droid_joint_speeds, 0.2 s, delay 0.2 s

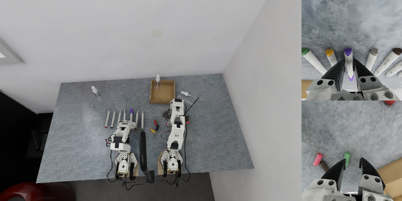R joints 6 26 -7 72 56, 235 -147 41, 1 1 -100, 72 69 2, 24. L joints -3 -7 60 17 92, 187 108 15, 38 -3 -92, 7 100 -1, 11. Camera -135 -18 891, 48 0 -88, -4 -100 -2

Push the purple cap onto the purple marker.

[0.08, 0.13, -0.11, 0.03, -0.06, 0.78, 0.07, -0.16, -0.05, 0.15, 0.06, 0.77]
